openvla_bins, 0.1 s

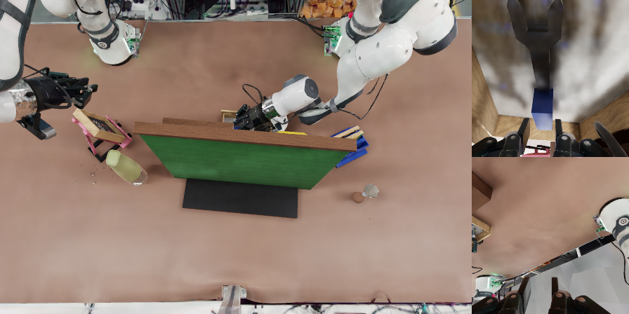R -403 -198 765, 36 -38 85, -81 -58 8, 26. L -10 -112 1106, -71 30 63, 12 94 -31, 30. Camera 1042, -2 -34 -94

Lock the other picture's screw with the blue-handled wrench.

128 128 128 128 128 128 77 128 128 128 128 128 128 91
